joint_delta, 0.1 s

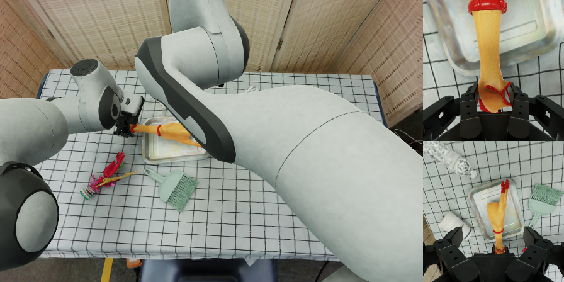R joints 12 21 15 -92 -1 116 81, 610 49 294, 2 10 -99, -99 16 -1, 85. L joints 8 34 -4 -110 -3 142 61, 621 286 48, -2 -7 -100, -99 15 0, 41. Camera 229 -24 869, 40 2 -92, 5 -100 -1

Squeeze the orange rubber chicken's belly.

R497493500489504502496500 L498506502504501506496461
